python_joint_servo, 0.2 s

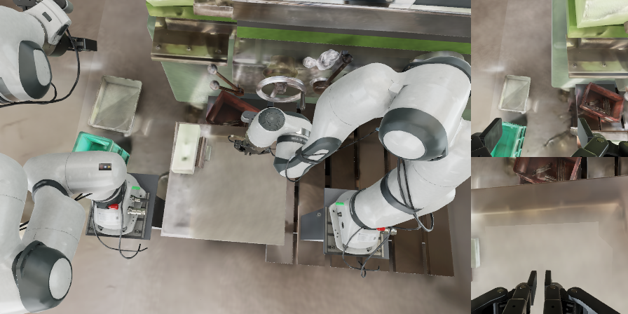R joints 22 16 35 -152 -31 171 88, 185 -29 104, 1 13 -99, -6 -99 -13, 14. L joints 7 -63 3 -162 -2 127 10, 352 480 463, 48 0 -88, 0 -100 0, 89. Camera -140 7 1242, 26 1 -97, 8 -100 1
right.servo_j([0.390, 0.274, 0.605, -2.660, -0.534, 2.978, 1.537])
right.gripper.move(0.014)
left.servo_j([0.128, -1.103, 0.053, -2.832, -0.038, 2.221, 0.177])
left.gripper.move(0.089)

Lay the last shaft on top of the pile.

right.gripper.move(0.018)
